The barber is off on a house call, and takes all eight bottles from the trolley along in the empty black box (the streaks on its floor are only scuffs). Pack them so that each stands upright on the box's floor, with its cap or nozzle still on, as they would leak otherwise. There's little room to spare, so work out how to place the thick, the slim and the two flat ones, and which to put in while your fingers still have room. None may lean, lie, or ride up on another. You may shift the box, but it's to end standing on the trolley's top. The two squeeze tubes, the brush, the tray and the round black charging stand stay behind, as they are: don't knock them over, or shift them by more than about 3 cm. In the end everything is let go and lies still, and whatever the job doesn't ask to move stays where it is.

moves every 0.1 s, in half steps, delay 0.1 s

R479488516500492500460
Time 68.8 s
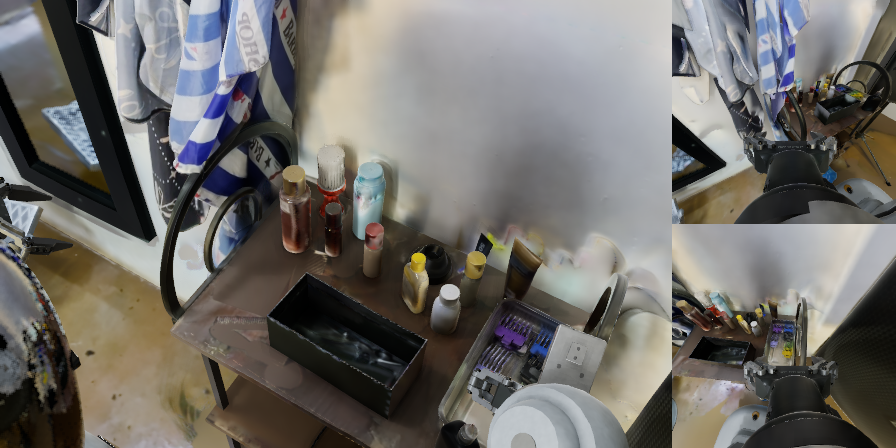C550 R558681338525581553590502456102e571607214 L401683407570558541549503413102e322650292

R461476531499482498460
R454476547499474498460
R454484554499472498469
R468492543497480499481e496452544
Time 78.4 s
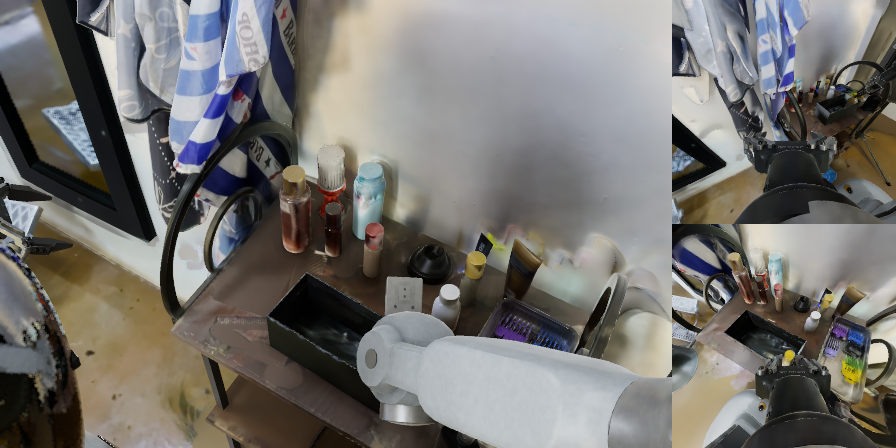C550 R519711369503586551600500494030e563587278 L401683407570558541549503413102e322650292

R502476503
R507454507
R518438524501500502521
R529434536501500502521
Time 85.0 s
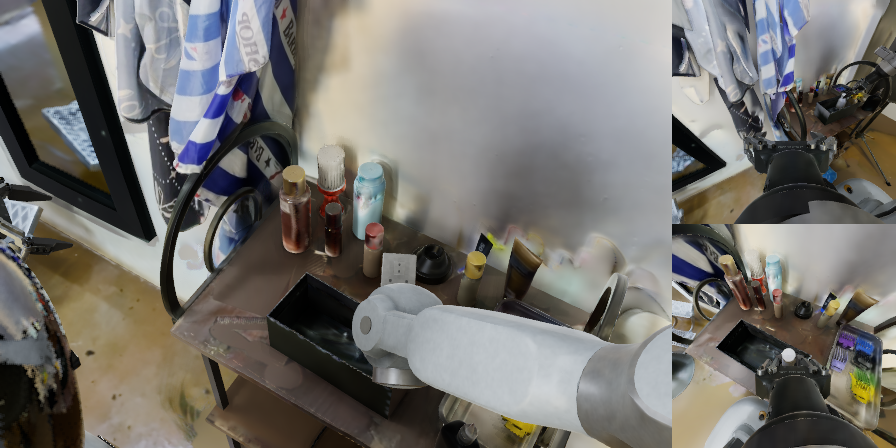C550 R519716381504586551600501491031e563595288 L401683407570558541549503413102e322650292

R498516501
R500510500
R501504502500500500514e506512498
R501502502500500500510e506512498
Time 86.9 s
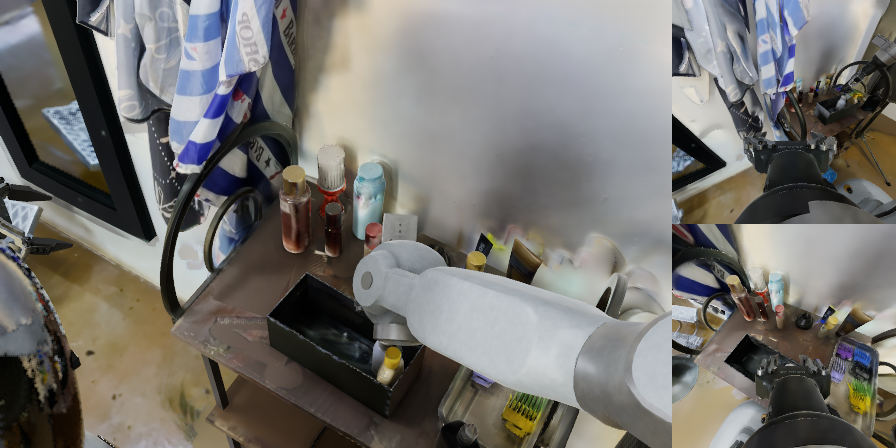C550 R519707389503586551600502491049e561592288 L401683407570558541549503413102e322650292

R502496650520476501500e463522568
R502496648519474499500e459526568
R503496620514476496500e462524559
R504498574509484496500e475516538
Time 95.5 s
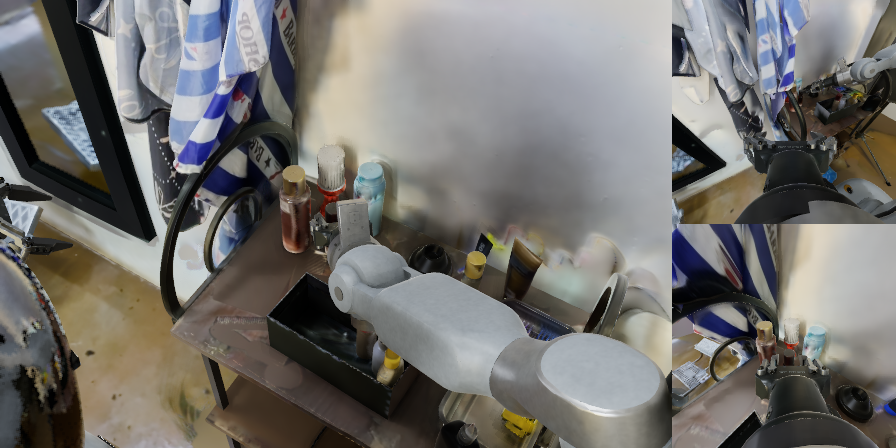C550 R498712440485549586598500517047e557635308 L401683407570558541549503413102e322650292

R502516513500500500467e486494514
R502508506500500500467e491488511
R503500505501500497476
R504498502500500500486
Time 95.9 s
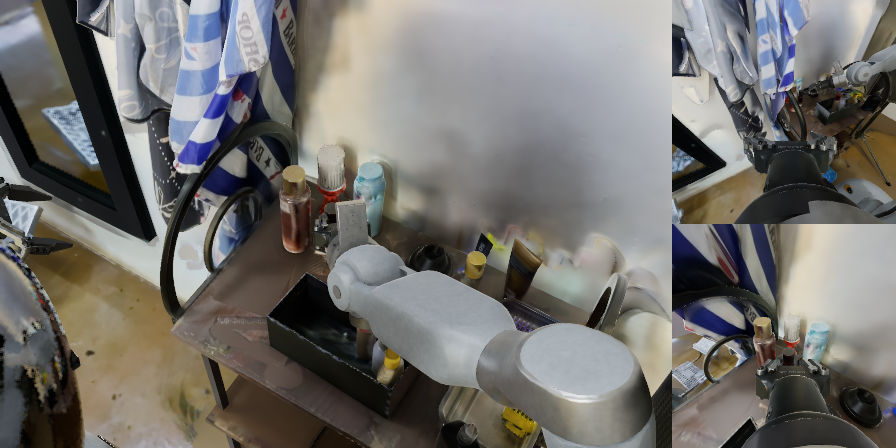C550 R497715443485549586598500517028e555636310 L401683407570558541549503413102e322650292

R501476494500500500486
R499456488500502500486
R492424469
R481408450501504502490
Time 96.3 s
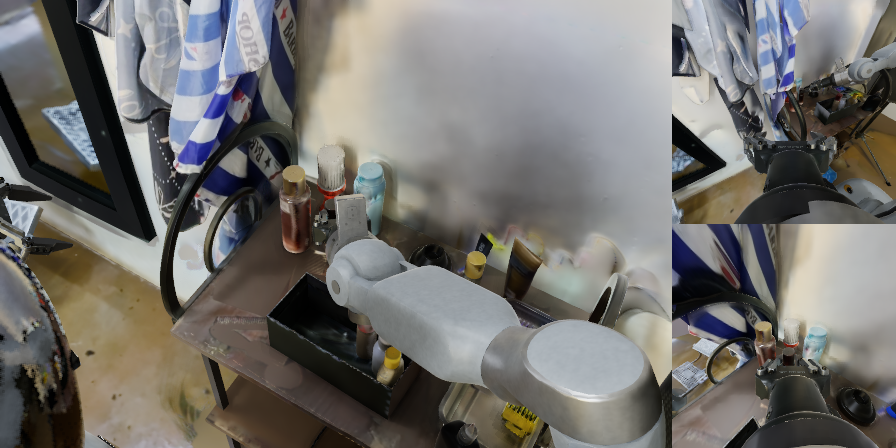C550 R497710441486550585599500516028e556632309 L401683407570558541549503413102e322650292

R475402433503504501490
R467406421503504501490
R467416414500504500490
R463418412500504500490
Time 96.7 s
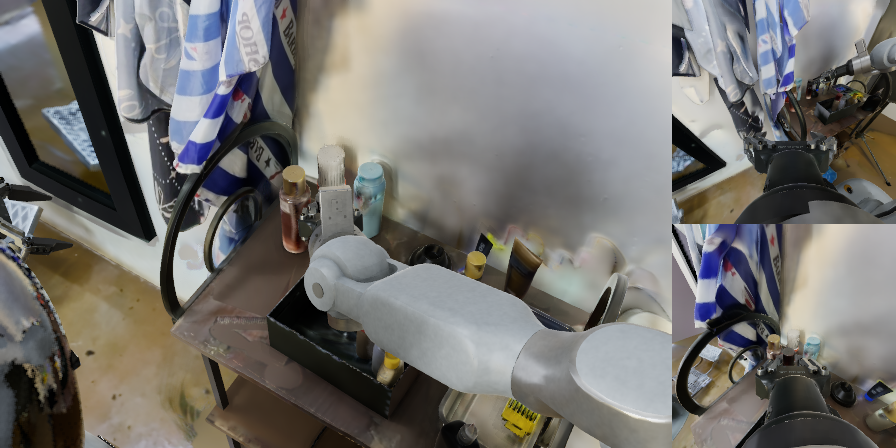C550 R494692427490550586599500511028e562622302 L401683407570558541549503413102e322650292

R463422409501506502490
R461424406501504502490
R463426405502504499490
R465426408503504501490
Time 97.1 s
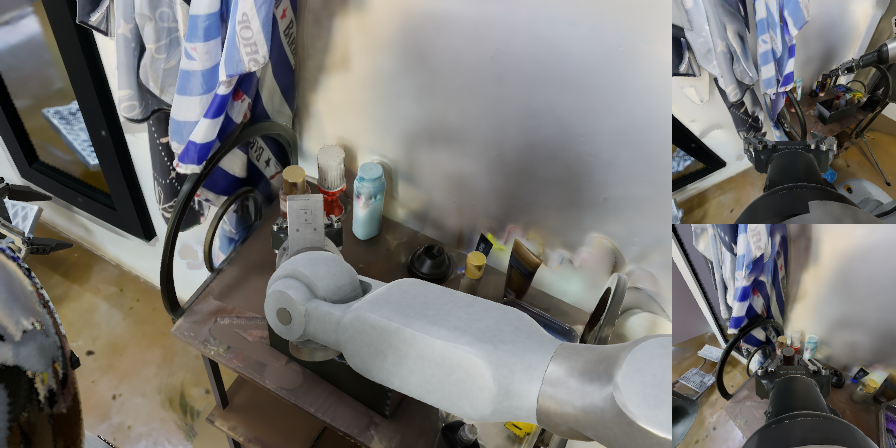C550 R488677409495550586600500506028e565614296 L401683407570558541549503413102e322650292

R469440425e507478478
R477450441502500499490
R489472469
R493486490
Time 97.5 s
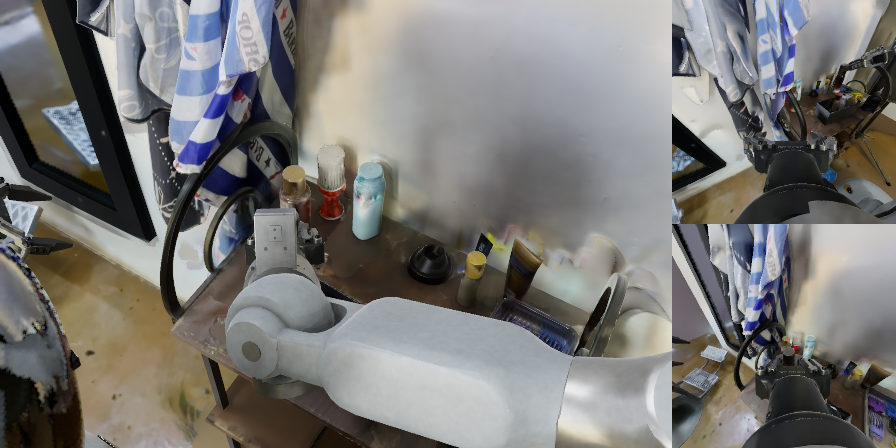C550 R483667395496550587600500504028e566609292 L401683407570558541549503413102e322650292

hold
hold
R502522499
R502546499
R499572496
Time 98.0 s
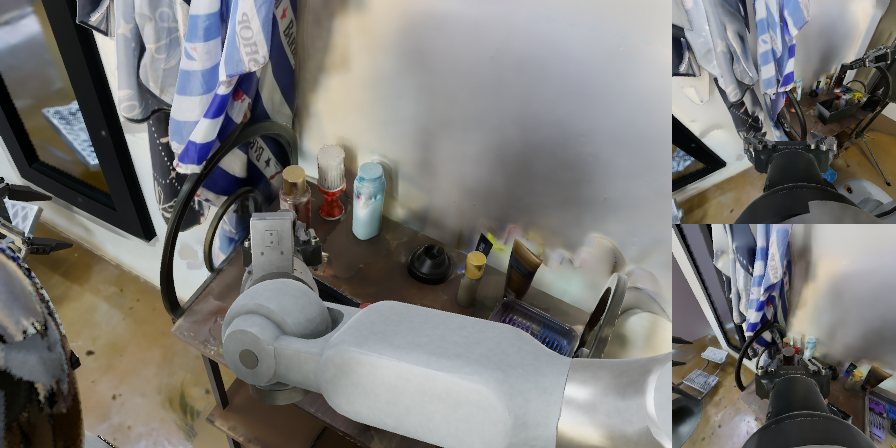C550 R483667395496549587600500504028e566608292 L401683407570558541549503413102e322650292

R497576495
R497570495
R501570497
R502572499
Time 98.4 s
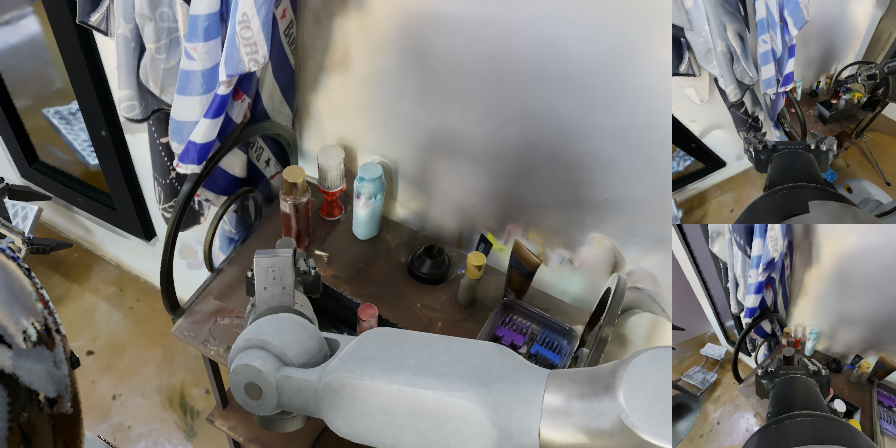C550 R482682394496549587600500505028e565616296 L401683407570558541549503413102e322650292

R501554497
R499550498e498538508
R499556503e498542511
R499572498
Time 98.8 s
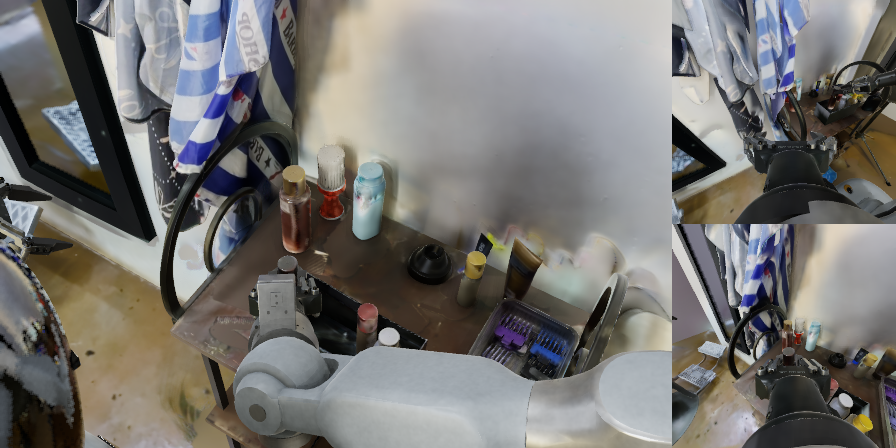C550 R482693394496549587600500505028e564623299 L401683407570558541549503413102e322650292

R496568498
R493560497
R491556497
R492542498e483512521
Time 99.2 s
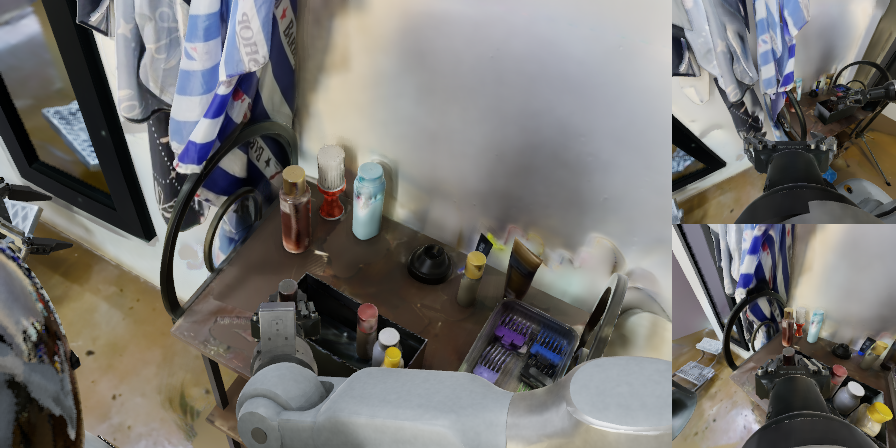C550 R481706394496549587600500504028e563631302 L401683407570558541549503413102e322650292

R494536499e483502518
R498526501
R501520502
R500514500
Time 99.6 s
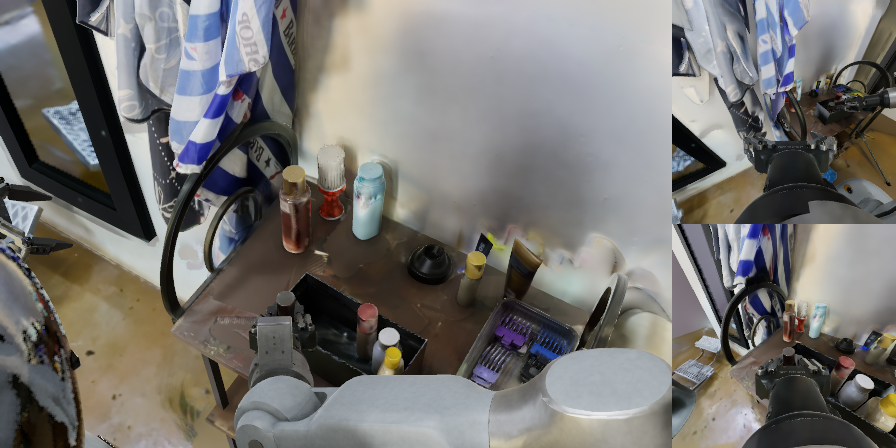C550 R480712394496550587600500504028e560633305 L401683407570558541549503413102e322650292

R498508501
R498504501501500502514
R500500500501500502509e494488506
R500500500500500500506e494484506
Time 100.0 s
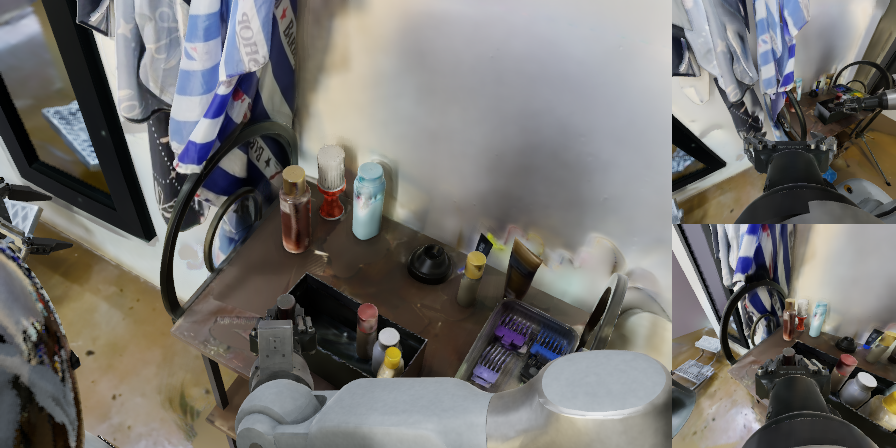C550 R480714394496549587600500504030e560634305 L401683407570558541549503413102e322650292

R500496500
R499476498
R500456500
R501424502501500502507
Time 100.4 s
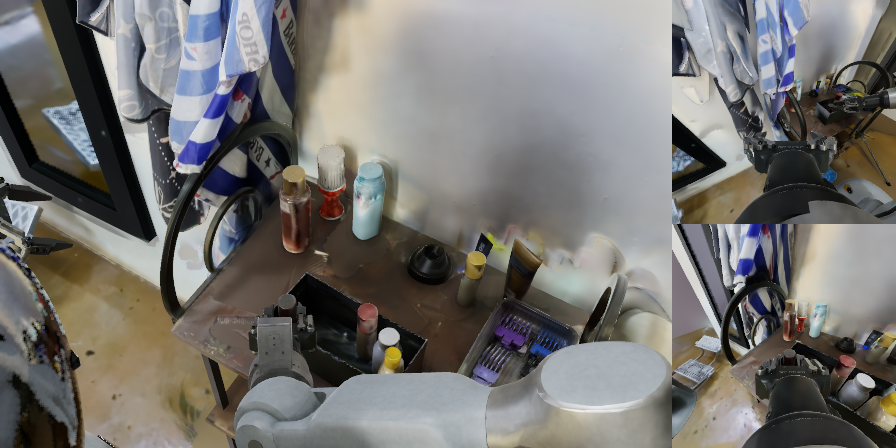C550 R480711394496550587600500504036e560630305 L401683407570558541549503413102e322650292

R503406501500500500507
R501402502503500501505
R498412501
R500452500e509486484
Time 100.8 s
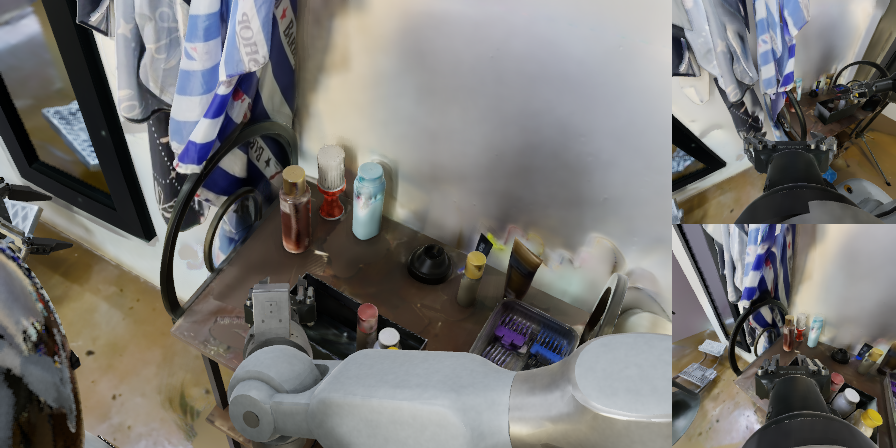C550 R480694394496550587600501504042e562621302 L401683407570558541549503413102e322650292

R501480502e506504494
R503502498
hold
hold
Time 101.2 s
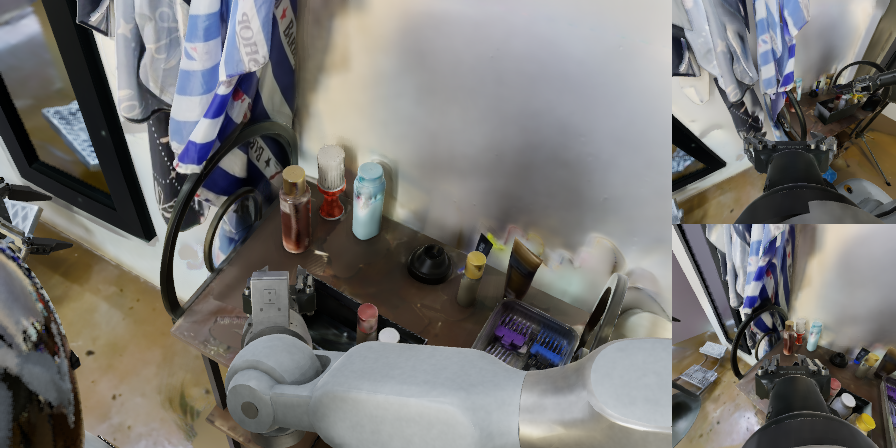C550 R480690394496549587600501504042e563619300 L401683407570558541549503413102e322650292

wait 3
R511502498498500497500e502490496
R538508492495498489500e510468479
R578516484491494479500e518440455
R620522471486496471500e524416428
R655520455480500470500e522402403
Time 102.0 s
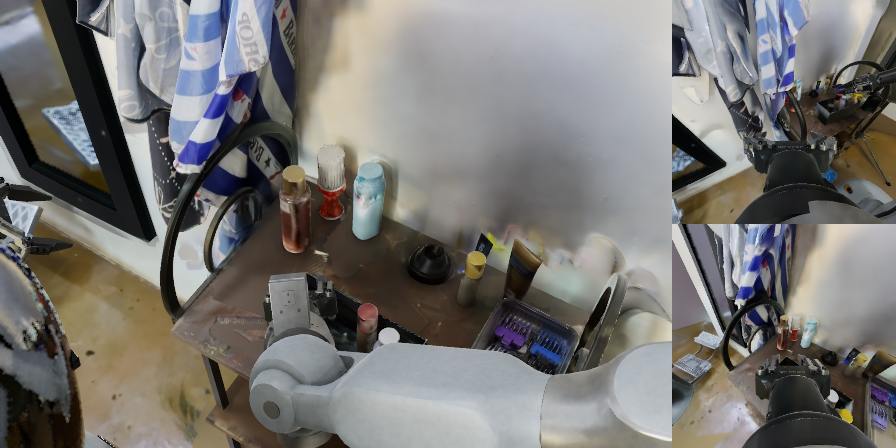C550 R491693391499554584599491508042e566611293 L401683407570558541549503413102e322650292

R671514432475502473500e518396380
R683508410471506478500e511400358
R671504389469512489500e502412345
R647498374469516501500e492432340
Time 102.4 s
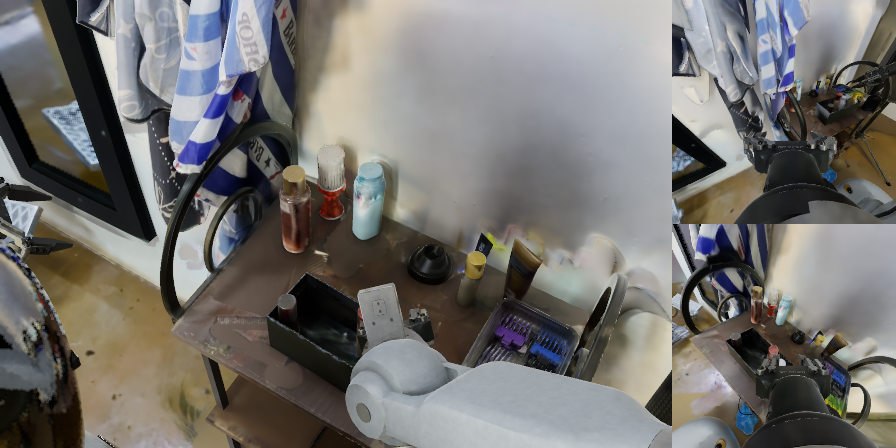C550 R524697375509569571597477510042e569592268 L401683407570558541549503413102e322650292

R607494369473516511500e486454341
R568494375479516519500e482474351
R532494390482514524500e481492371
R506494412488510525500e483504396
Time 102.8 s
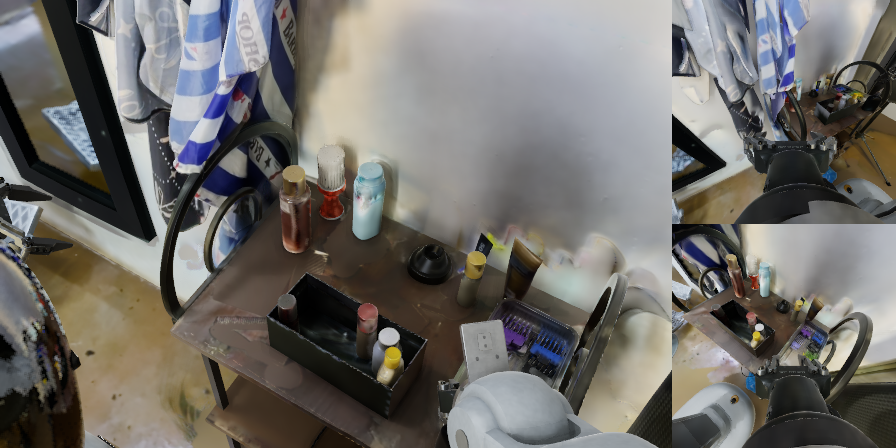C550 R543698349508583555599488504042e566583239 L401683407570558541549503413102e322650292

R493494440493508522500e487510422
R491496465496504512500e493508457
R497496488e496502483
hold
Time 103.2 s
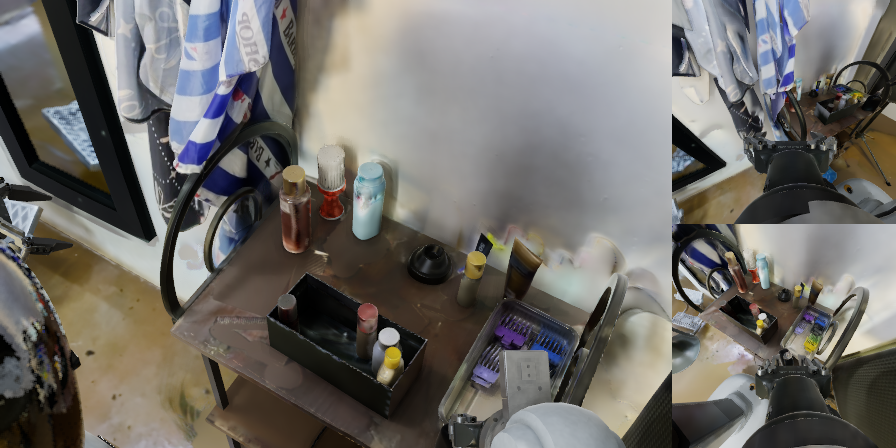C550 R542697338500586551600500500042e564584224 L401683407570558541549503413102e322650292

hold
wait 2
R499524506
R501548512
R502566513
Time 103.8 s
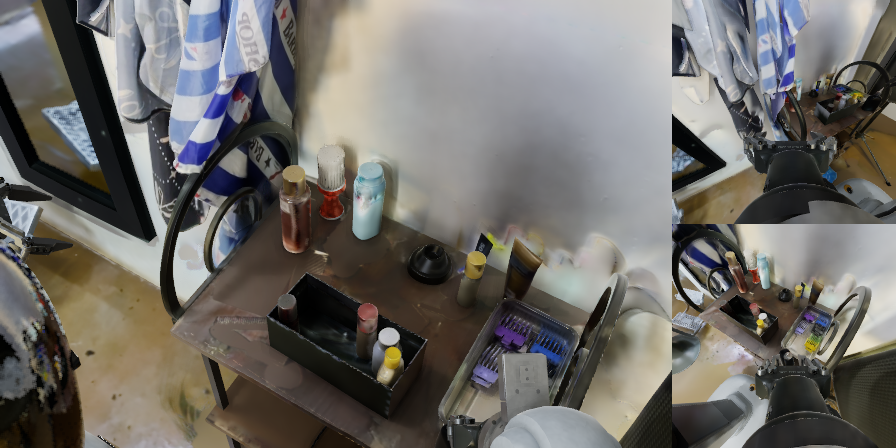C550 R542698338500586552600500500042e565585225 L401683407570558541549503413102e322650292

R503568515e518504574
R501554509e513502559
R502538503
R502520503498500501467
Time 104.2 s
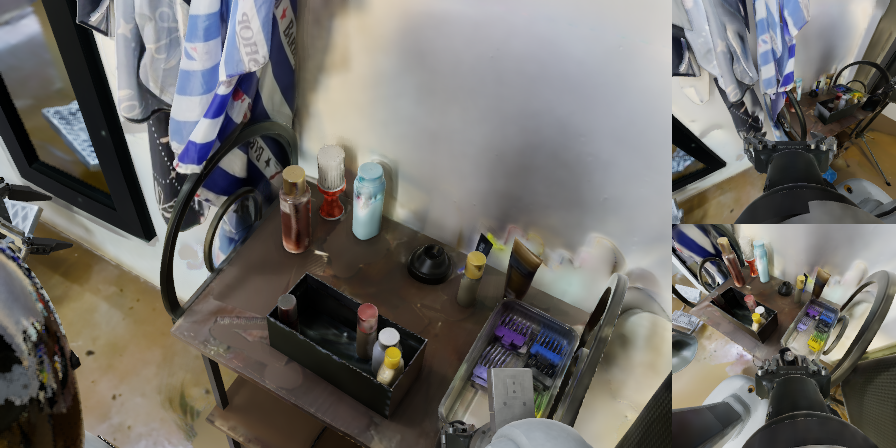C550 R542710341499586551600501500042e568586237 L401683407570558541549503413102e322650292

R502508503500500500467
R503502505500500500477
R502500503500500500487
R499480503499500498487
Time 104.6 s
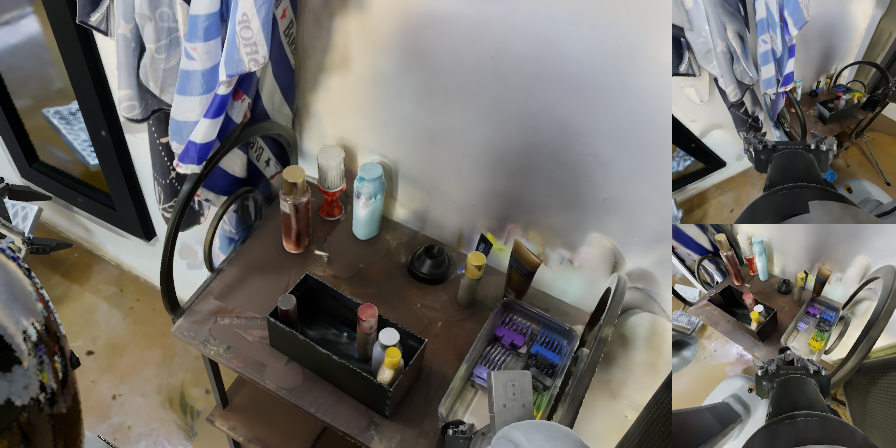C550 R542713341499586551600501500023e569587239 L401683407570558541549503413102e322650292

R498458504499500498487
R493422514502492499490
R489400519502484499490
R483388535506480498490
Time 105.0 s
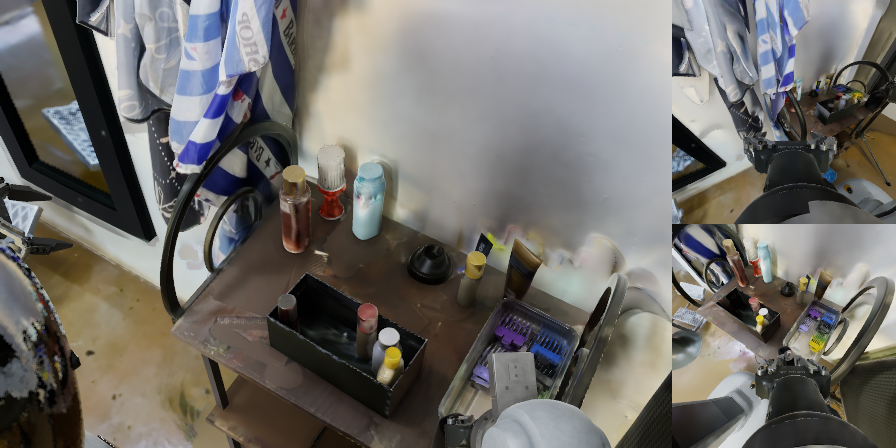C550 R540703341497587549600502504024e565582236 L401683407570558541549503413102e322650292

R477388544506478498490e443432497
R460402555503476498490e437418535
R457414565501474494490
R453442563502476496490
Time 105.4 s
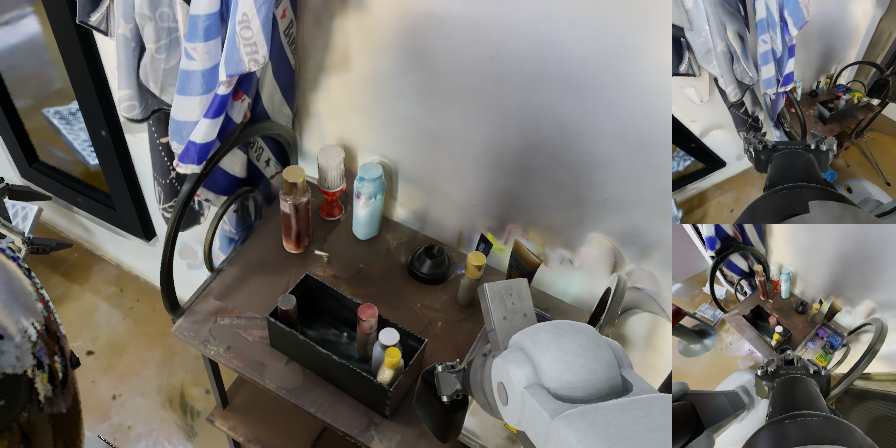C550 R532683349488587548598502521024e555570236 L401683407570558541549503413102e322650292

R456460560503482498490e453454563
R453472553500482500490e444450568
R478480536501488497490
R476482540502490496490
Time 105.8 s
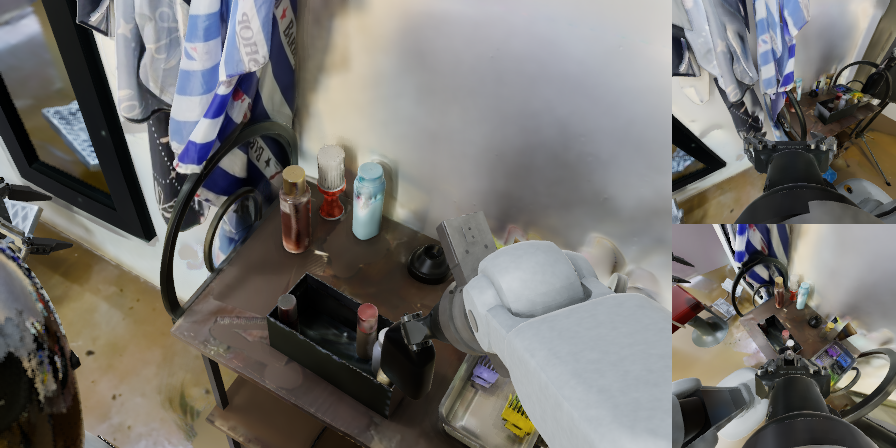C550 R523676358481587546594502534024e548562247 L401683407570558541549503413102e322650292

R459484547502486499490e461476557
R448480556502482499490e452474565
R473486539501490497490
R471482539502492499490
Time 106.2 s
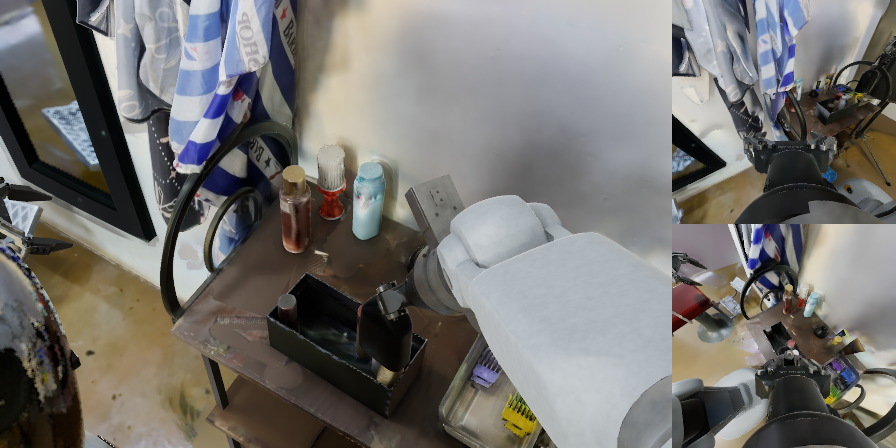C550 R515673367478586545591501542024e541558256 L401683407570558541549503413102e322650292

R464480540500490500490
R463480542502490499490
R474484537503492501490e477494530
R479488526501494502490e481494522
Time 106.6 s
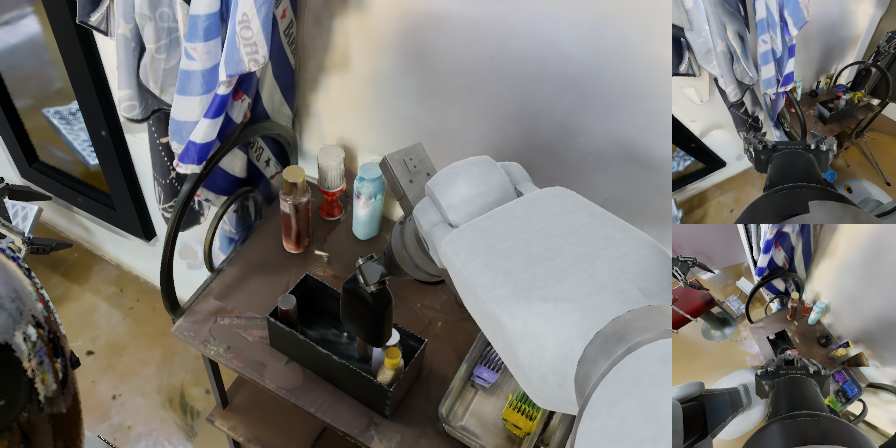C550 R508670374475586544587501549024e538557264 L401683407570558541549503413102e322650292

R478478529502494499490
R468466535502494499490
R477474527
R493490514
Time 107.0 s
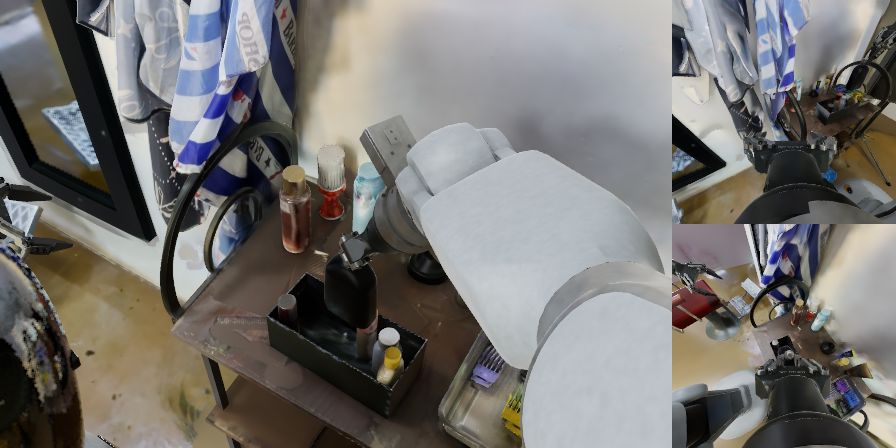C550 R503666379473586543585501552024e534557268 L401683407570558541549503413102e322650292

R499498506
R499498503
R499498503
R499498503
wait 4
R498526501
R499552498
R498574489
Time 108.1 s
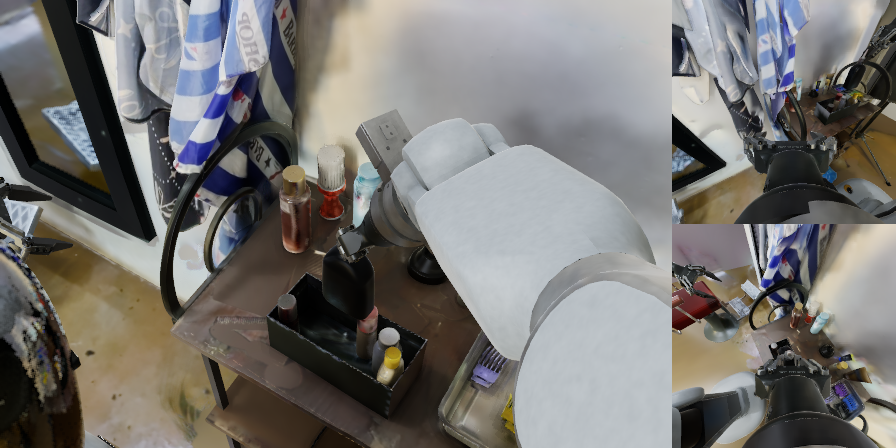C550 R503667381473586544585500552024e534557270 L401683407570558541549503413102e322650292

R499578488
R501564490e538532525
R499562491e545538525
R495564496
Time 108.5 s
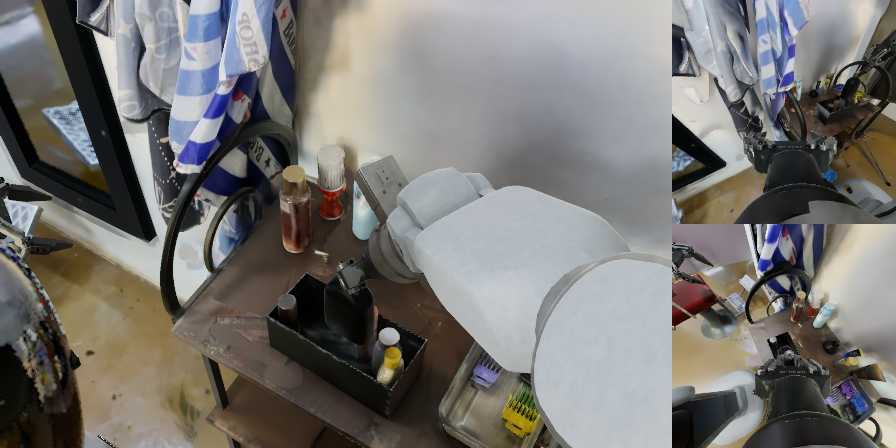C550 R503680380474586543585500552024e538561275 L401683407570558541549503413102e322650292

R496572493
R498574494
R502574489e547554527
R506572487e555560518
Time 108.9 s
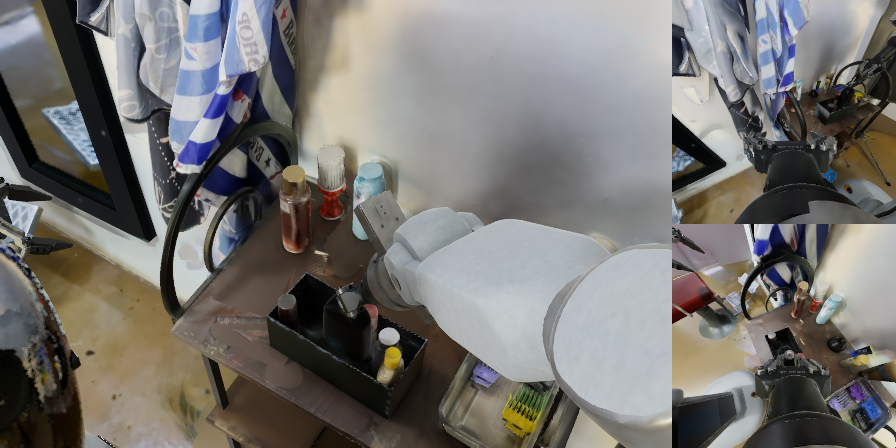C550 R503692380473586544585500552024e543568281 L401683407570558541549503413102e322650292

R507560481
R509552482
R512544482
R509538484e532536501
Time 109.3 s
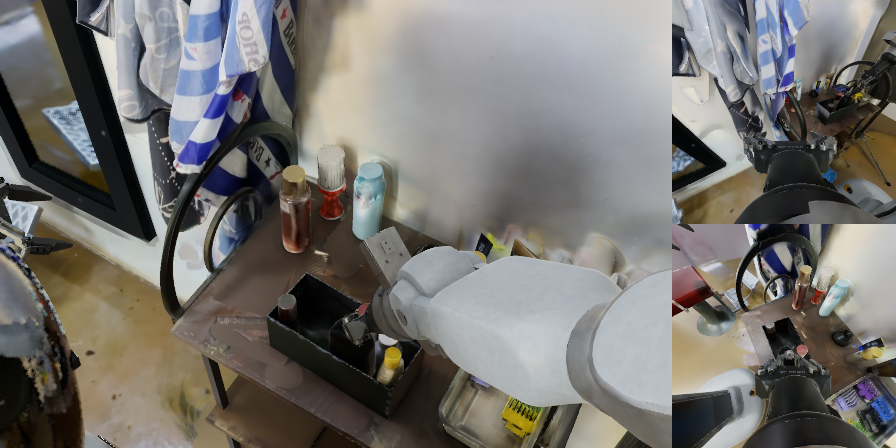C550 R505706378473586543585500552024e552577285 L401683407570558541549503413102e322650292

R503528491e532536498
R498522494
R496514498
R500508500
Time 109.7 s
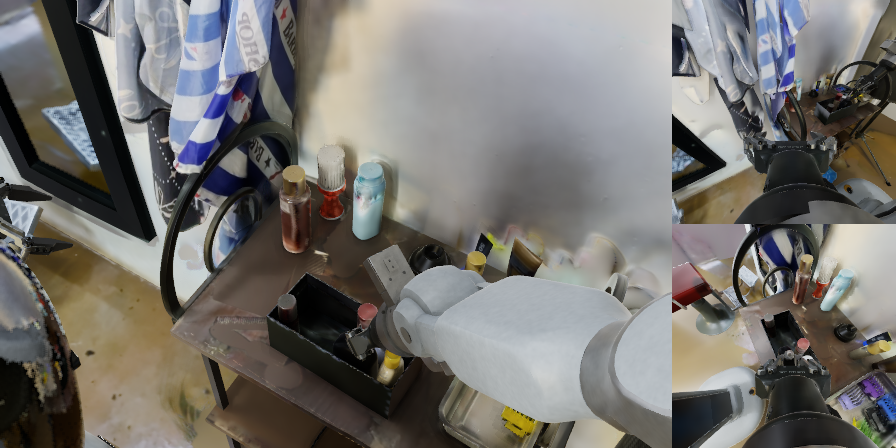C550 R506711376473586543585501552024e556583285 L401683407570558541549503413102e322650292

R500504500500498500514
R500502500500498500509e516516494
R502500499500500500506e516516492
R502498499
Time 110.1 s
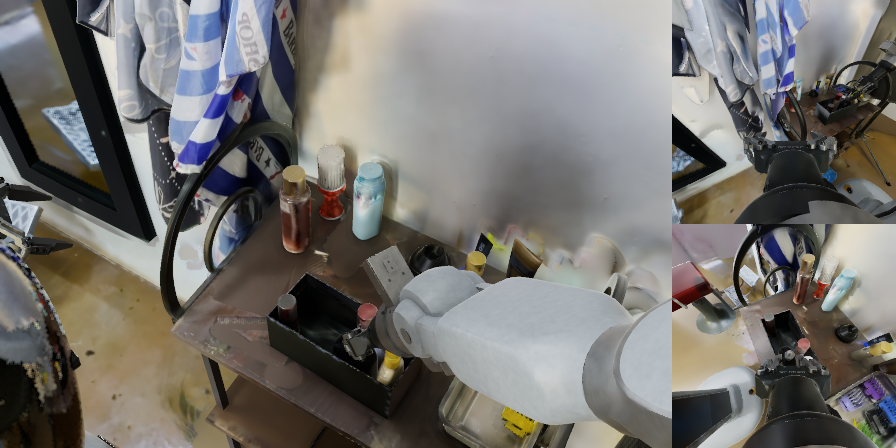C550 R506712376473586543585500553032e557584285 L401683407570558541549503413102e322650292

R502476503
R503456508
R504440528500500500531
R507436543500500500531
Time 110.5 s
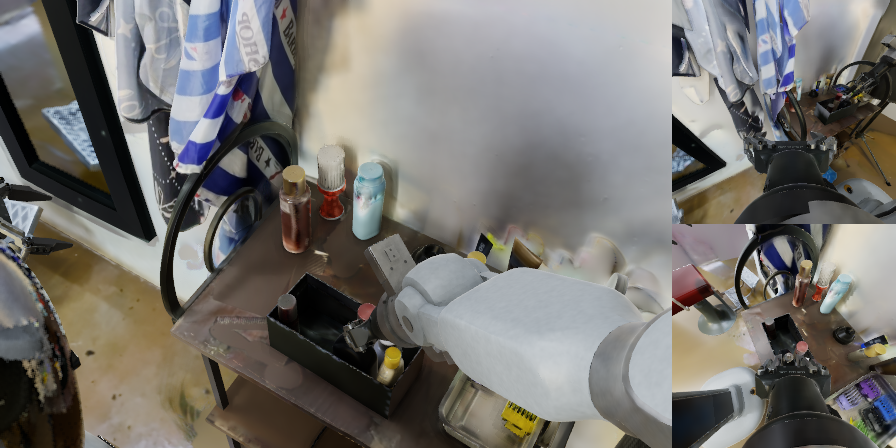C550 R506706378472586542585501553036e557582283 L401683407570558541549503413102e322650292

R508460533502500499522
R504486514502500499507
R501502497
R499504496
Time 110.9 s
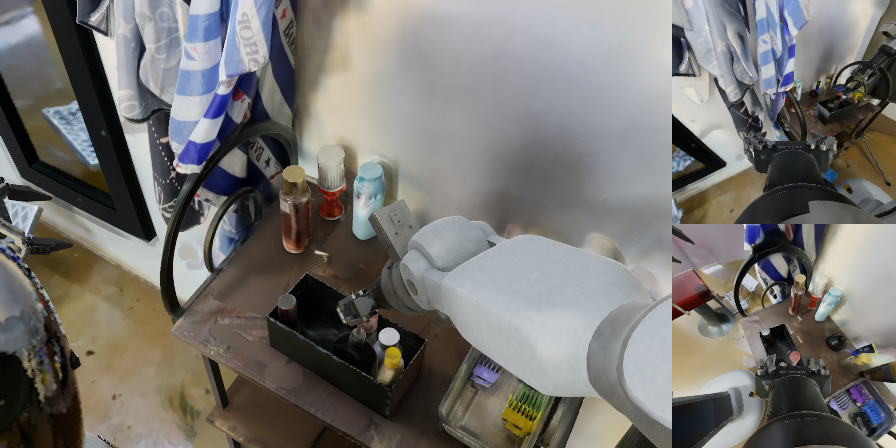C550 R507699383472586543585501553062e555579282 L401683407570558541549503413102e322650292

R501504497
R501502497
hold
hold
hold
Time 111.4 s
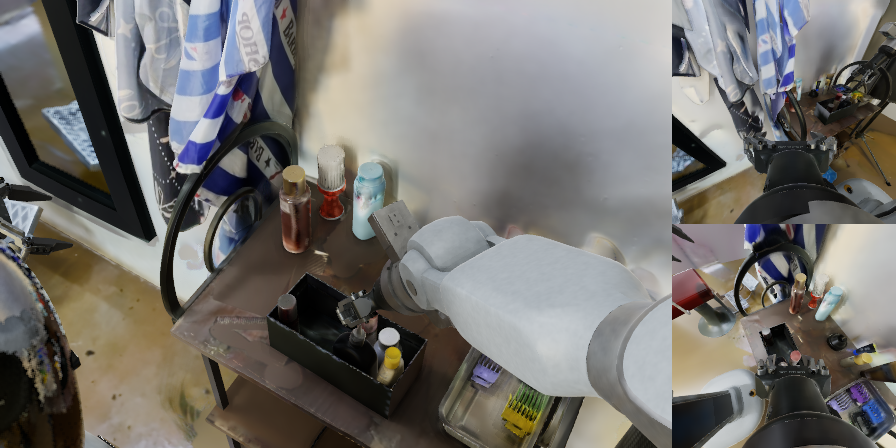C550 R507699383472586543585501553063e555580283 L401683407570558541549503413102e322650292

hold
R502500511e501504504
R505496547506502501500e502516521
R507492594514504503500e501532540
R508488631518506505500e500550558
R510486656521510506500e499566568
